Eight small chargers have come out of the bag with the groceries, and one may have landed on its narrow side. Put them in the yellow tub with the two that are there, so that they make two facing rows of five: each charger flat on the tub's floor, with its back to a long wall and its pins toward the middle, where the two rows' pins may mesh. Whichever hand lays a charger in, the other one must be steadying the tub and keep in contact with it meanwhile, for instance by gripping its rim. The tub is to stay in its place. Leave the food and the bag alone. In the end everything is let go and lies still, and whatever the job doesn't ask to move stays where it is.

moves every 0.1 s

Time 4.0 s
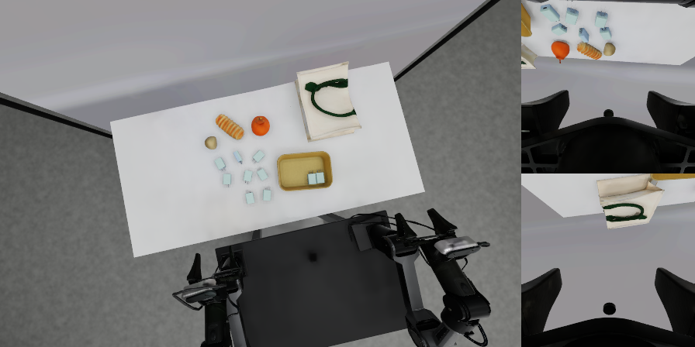C586 R618645232485545588401492487099 L466650200482553583403506475099

R492507504493498503460 L498501508493503503472
R484514508487496505460 L496501516487506506472
R477521510481495508460 L494501523483509509485
R474524510478495509468 L492499527484510510500
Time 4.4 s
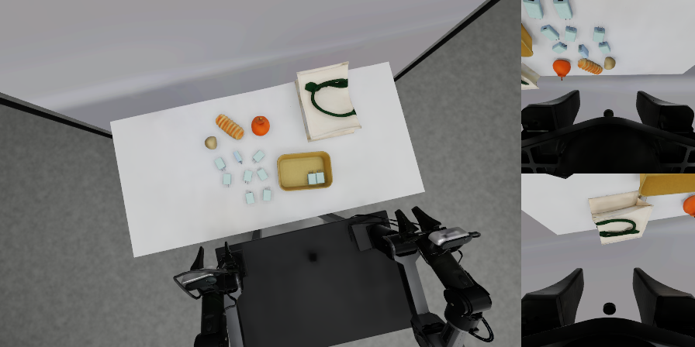C586 R614650234479557580402486485045 L465653204484565574402498481072

R474524510478496510481 L491501529484511510500
R474523509478496511494 L492503530484512510500
R475522508478497511500 L492506531484513509500
R475521507479498512500 L492509532484514509500
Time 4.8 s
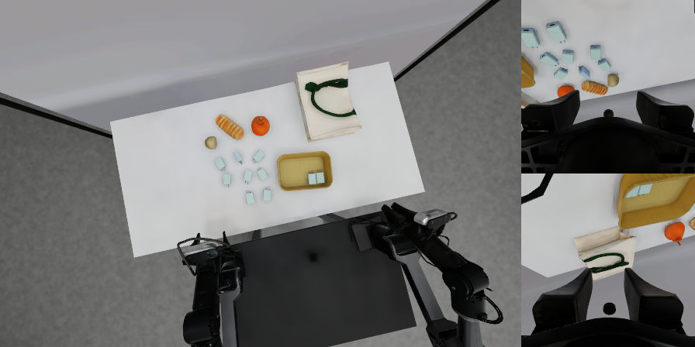C586 R606658235470573562405472487033 L462656212486579560401485496072

R475520505479499512500 L493513533485515508500
R476520504479499512500 L496515533486515506500
R476520503478500511500 L501516532487517505500
R477521502478501511500 L505517531489518505500
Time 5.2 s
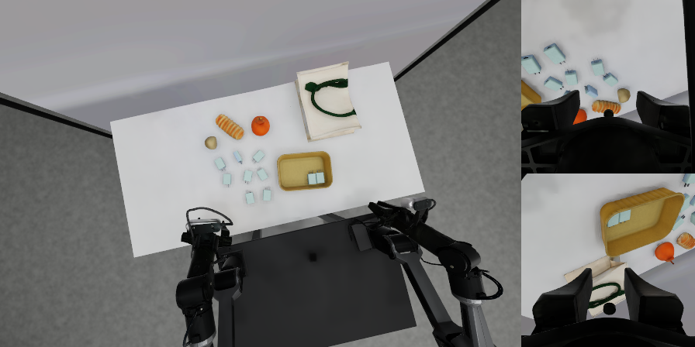C586 R598664236460582542409458495033 L460662221490589545403480517072

R478520502478503511500 L512517529490520504500
R478519502478504511500 L516517527491521503500
R478518502479505511500 L519518525492521503500
R479517502479506511500 L521519524492522503500
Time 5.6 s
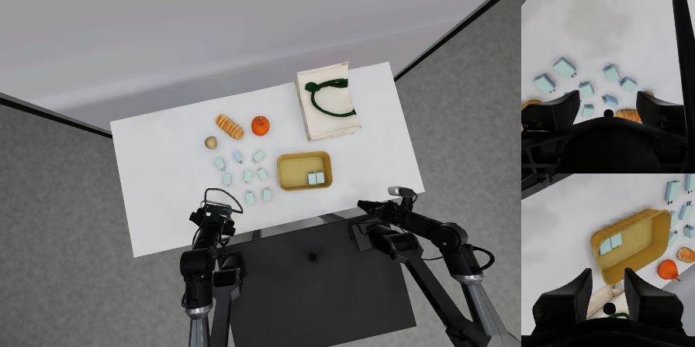C586 R591670236452585523414449511033 L464669228495594534411480542072

R480517502479508511500 L524520523493522503500
R481517502479508510500 L525520522493522503500
R482516503479510510500 L526521519494522503500
R483516503479510510500 L527522518493522503500
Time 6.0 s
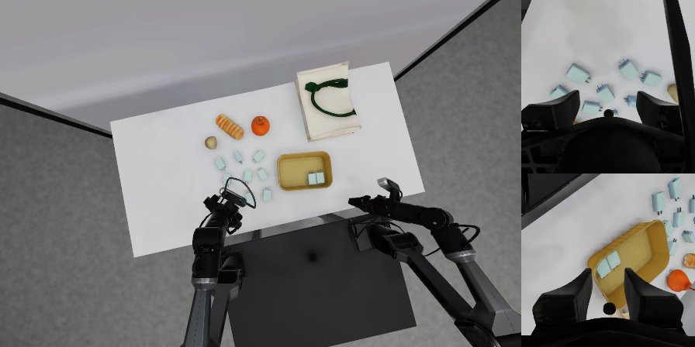C586 R585676236445583507422446530033 L472677233499597524425484564072

R484516504479511509500 L527523516494522503500
R484516504479512509500 L528523514494522503500
R485516505479513508500 L529524512494522503500
R486516506479514508500 L529525511494523503500
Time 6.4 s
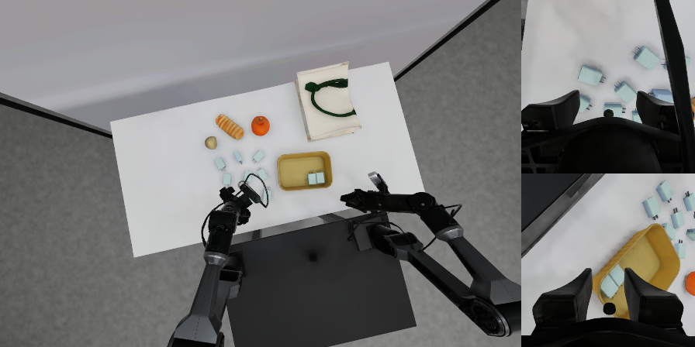C586 R580681237438579495431449552033 L480685237501599515444488582072

R487516506480514508500 L529525509495523502500
R488516507480515508500 L529525507495523502500
R489517507480516507500 L530525504495523502500
R490517508481516506500 L531526503495523502500
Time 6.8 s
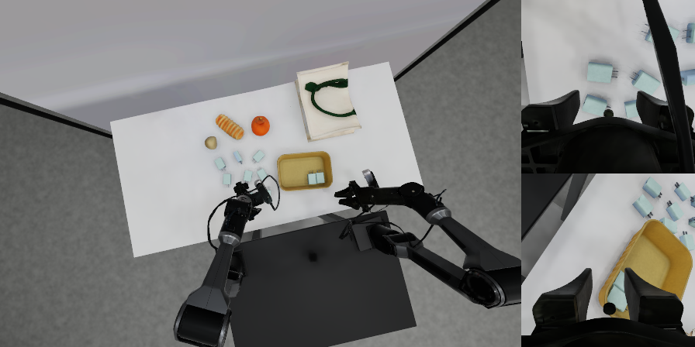C586 R576686239431572489445458572033 L488694238501600507468494595072

R490518508481516506500 L530527502495523502500
R491518509481517506500 L528528501496523502500
R492519509481518505500 L523529502496522502500
R494518509482517504500 L518527503497520501500
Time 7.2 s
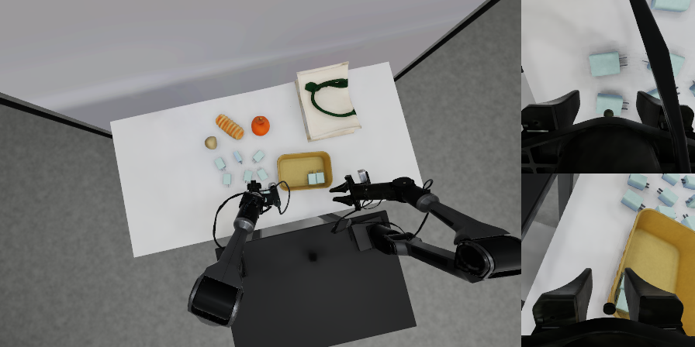C586 R572692242426566488461472588033 L496703238499600500493500600072

R496513506487512503500 L512519504498515501500
R497512506488512503500 L507510503500508500500
R497512506488512503500 L505503503500503499500
R497513506488512502500 L504501503
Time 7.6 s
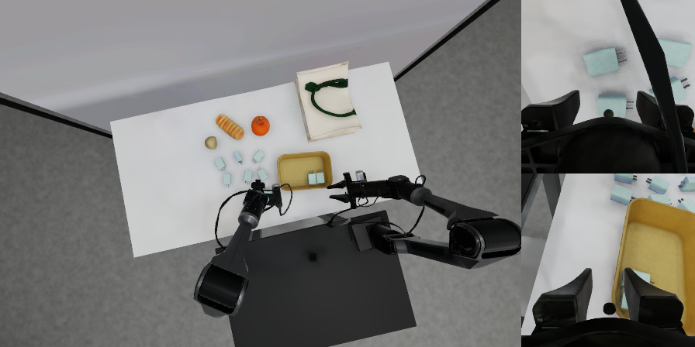C586 R571695244423563490473483595033 L497706238498600499502501600072

R498509504491509502500 L503501502
R498507504493508501500 L503501501
R498507504493508501500 L502501501
R498508504493508502500 L502501501
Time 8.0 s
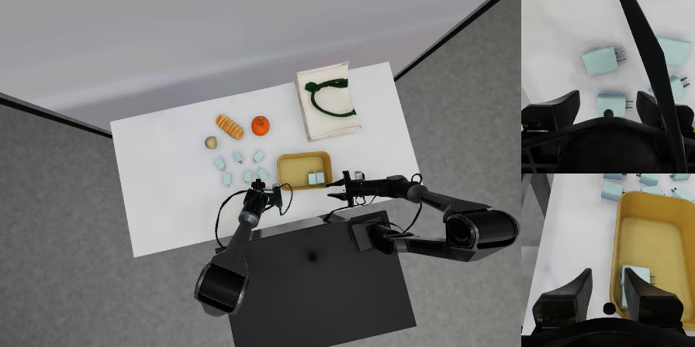C586 R571698246422562492481489598033 L498707239499600499503501600072

R498508504492509502500
R498508504492509502500
R499506502494507501500
R500504500496504501500
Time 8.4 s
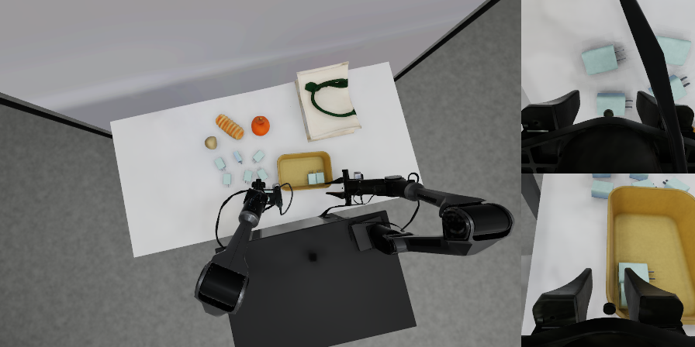C586 R570699248421561495489494599033 L498707239499600499503501600072

R500502499497502501500
R500502498
R500502498
R500501498
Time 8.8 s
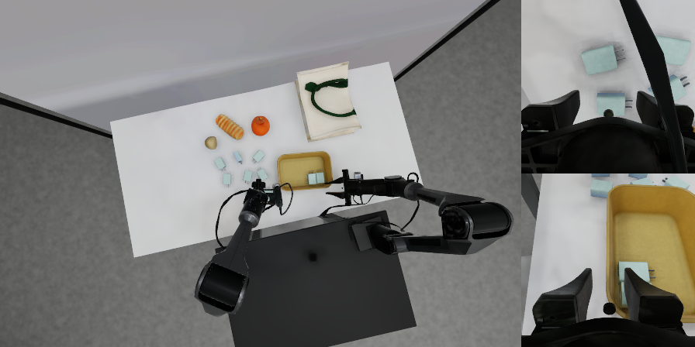C586 R570700248421561495490495599033 L498707239499600499503501600072

hold
hold
hold
hold
hold
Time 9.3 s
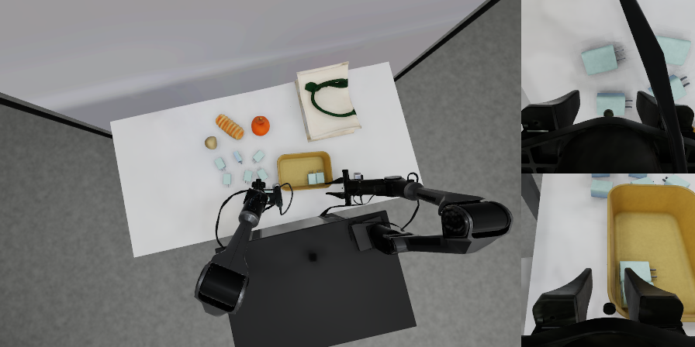C586 R570700247421561495490496599033 L498707239499600499503501600072

hold
hold
hold
R494509501501500499500 L509504500
R488517501502499499500 L518508501501501500500
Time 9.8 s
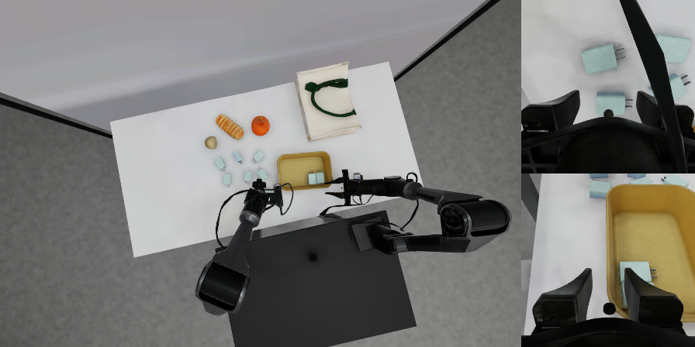C586 R569701248420560495492497600033 L499707239499600499504501600072

R487520501502499499500 L523514501
R490517502503498499500 L522516501
R493514503503499498500 L518515501
R495509503503498498500 L511510501
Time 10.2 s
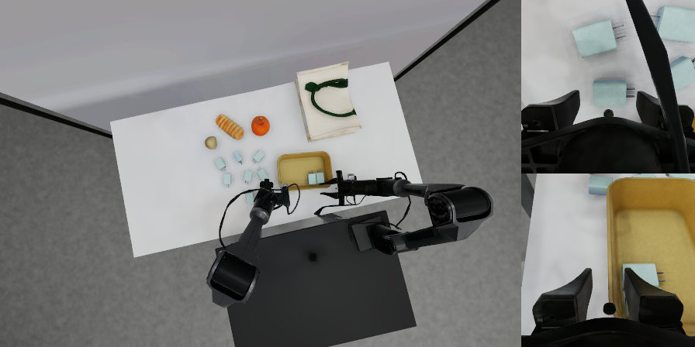C586 R566706247420560495492497600033 L506712239499600499505501600072

R496506504503498499500 L506509501
R497506504503498499500 L503510501
R497505504503498499500 L501510501
R497504504503498499500 L501508500
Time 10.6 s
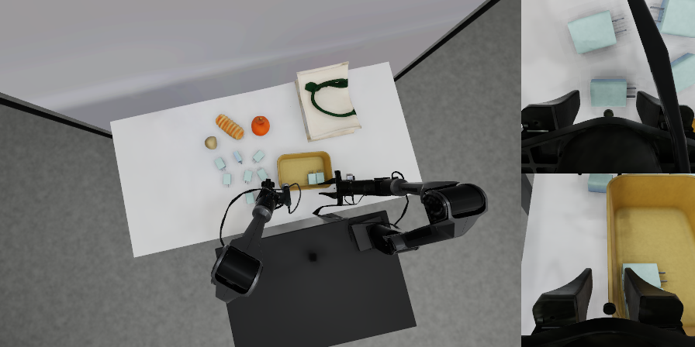C586 R565708247420560495492497600033 L507716239499600500504500600072

R497502504503498499500 L500508500
R498502503503498499500 L500508500
R498501503503498499500 L499507499
R499501503503498499500 L499506499
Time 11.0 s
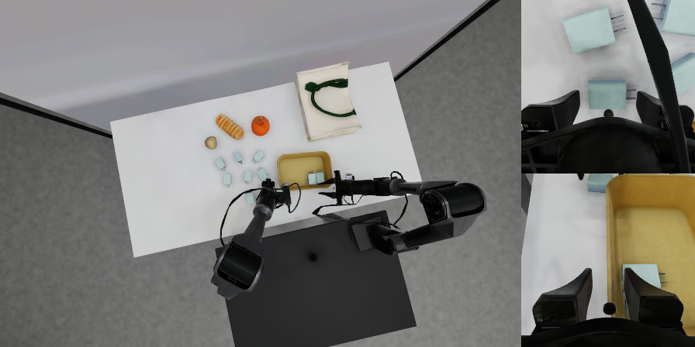C586 R565708247420560495491497600033 L508718240499600500504500600072

R499501503503498499500 L499506499
R499501503 L498505498
R500501502 L498503498
L498501498
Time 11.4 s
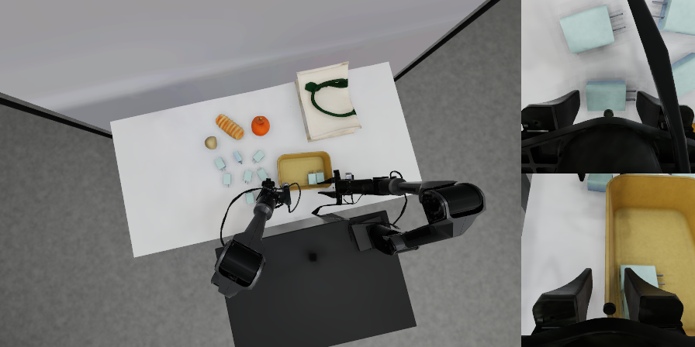C586 R564708248421561495490495599033 L508719240500600500504500600072

L498501498
L498501498
L498501497
L498501498
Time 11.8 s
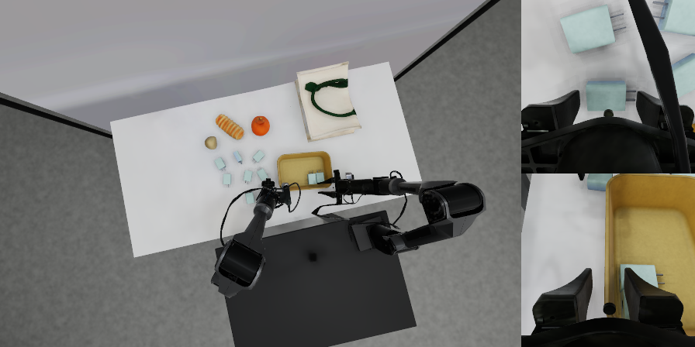C586 R565708248421561495490495599033 L508719240500600500503500600072

L498501498
hold
hold
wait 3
R500500500500501500473 L500500500501500500469
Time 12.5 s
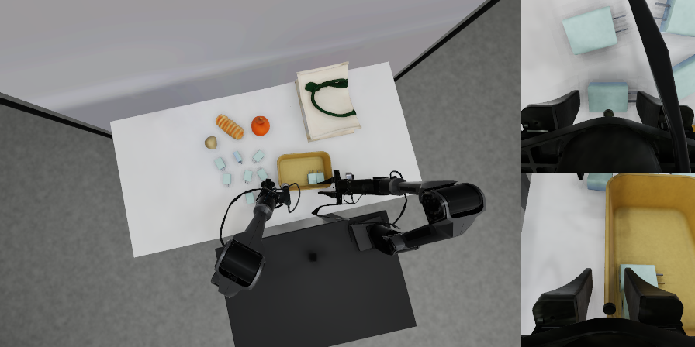C586 R565708248421561495490495599026 L508719240499600500504500600065

R500500500500500500473 L500500500501500500469
R500500500500500500487 L500499500501500500482
L500499499500500500494
L500499500500500500494
L500499499500500500494
L500486499500500500504
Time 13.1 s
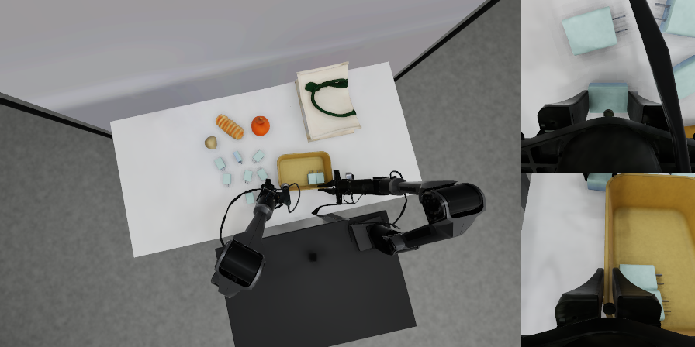C586 R565708248421561495490494599008 L507719240499600501503499600047

L500473498
L501461499
L500455499498499500500
L501452501
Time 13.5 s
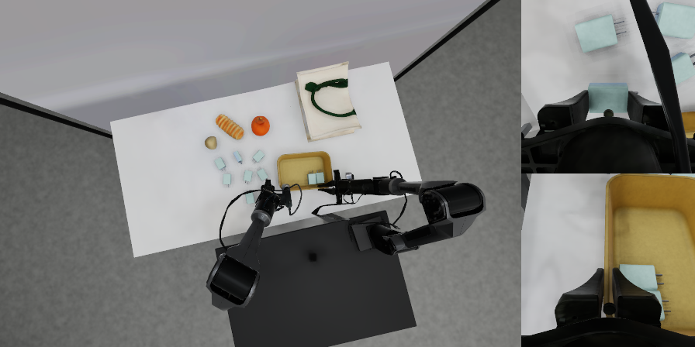C586 R565708248421561495490494599008 L507708239499600500504500600047

L502466502
L513472508498498499500
L524474513498496498500
L526476514498496498500
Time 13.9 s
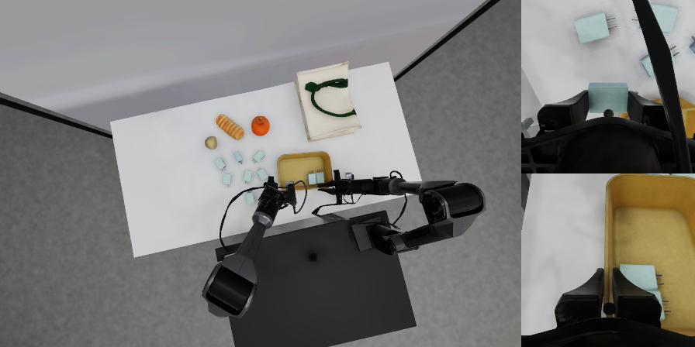C586 R565708248421561495489494599008 L511699242499600500502500600047

L530485515497496498500
L534493516496496499500
L539496519496495498500
L529497513497496498500
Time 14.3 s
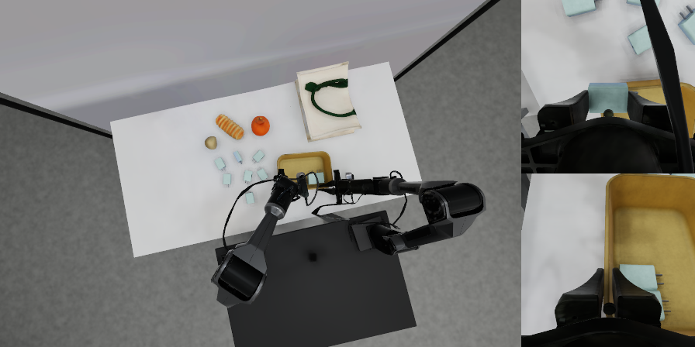C586 R565708248421561495489494599008 L521697249500600498499502600047

L529496513497496498500
L533496515497496498500
L539495519497496497500
L529496513498497497500
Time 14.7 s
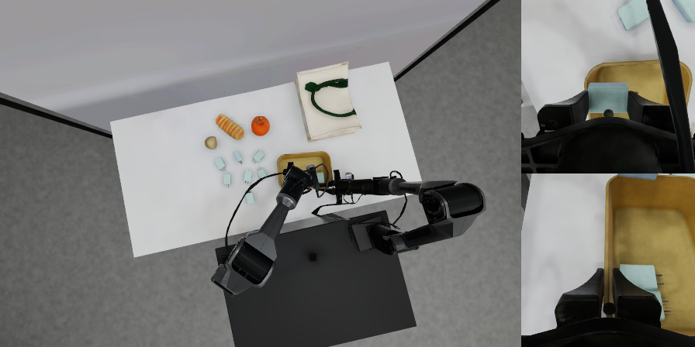C586 R565708248421561495489494599008 L530697255501600497496503600047

L530499511498497497500
L534502513499496496500
L539504515499496495500
L534511508498496496500
